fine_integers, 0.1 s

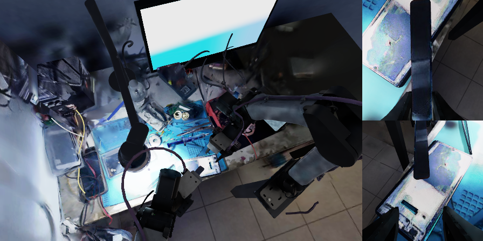R 230 -165 58, -14 78 -61, 99 17 -1, 40. L 204 -12 49, 6 -46 -88, -99 -17 2, 18. Camera 183 14 762, 29 -22 -93, -61 -80 0
22972,-16545,5804,-15085,-17765,-7301,4025,20383,-1158,4923,21215,-17799,5020,1810

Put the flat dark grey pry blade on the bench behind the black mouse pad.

22976,-16531,5816,-15079,-17754,-7309,3956,21402,-2279,5325,21090,-17790,5588,0
